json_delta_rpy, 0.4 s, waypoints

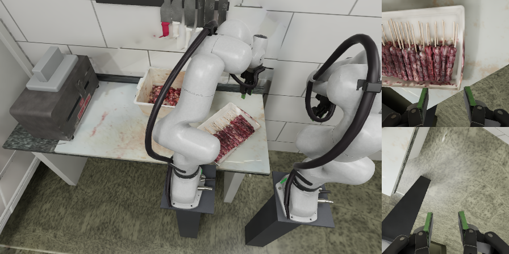R 336 -366 286, -2 0 -100, 49 -87 0, 43. L 516 -32 218, -22 2 -98, 72 -67 -17, 57. Camera -441 196 1189, 58 6 -81, 11 -99 1

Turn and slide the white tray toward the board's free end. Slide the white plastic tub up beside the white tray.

{"right": {"position": {"x": -37.1, "y": 137.2, "z": -26.2}, "rotation": {"roll": 1.3, "pitch": -1.4, "yaw": 7.0}, "grip": 0.28}, "left": {"position": {"x": -14.3, "y": 173.4, "z": 27.6}, "rotation": {"roll": -2.2, "pitch": -1.4, "yaw": -14.0}}}
